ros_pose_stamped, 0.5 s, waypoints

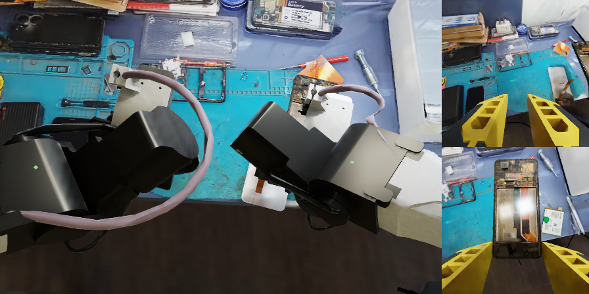R 218 -140 120, 48 -11 -87, -23 -97 0, 69. L 238 68 169, 71 -16 -69, -23 -97 -1, 28. Camera 2 0 702, 37 -4 -93, 2 -100 5
right_pose: {position: {x: 0.2175, y: -0.1397, z: 0.1196}, orientation: {x: 0.960, y: -0.110, z: 0.256, w: 0.030}}
right_gripper: {position: 0.0690}
left_pose: {position: {x: 0.2376, y: 0.0681, z: 0.1692}, orientation: {x: 0.912, y: -0.106, z: 0.394, w: 0.041}}
left_gripper: {position: 0.0276}

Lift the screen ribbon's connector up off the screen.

right_pose: {position: {x: 0.2298, y: -0.1220, z: 0.1098}, orientation: {x: 0.960, y: -0.110, z: 0.254, w: 0.037}}
right_gripper: {position: 0.0587}
left_pose: {position: {x: 0.2376, y: 0.0681, z: 0.1693}, orientation: {x: 0.912, y: -0.105, z: 0.394, w: 0.040}}
left_gripper: {position: 0.0278}
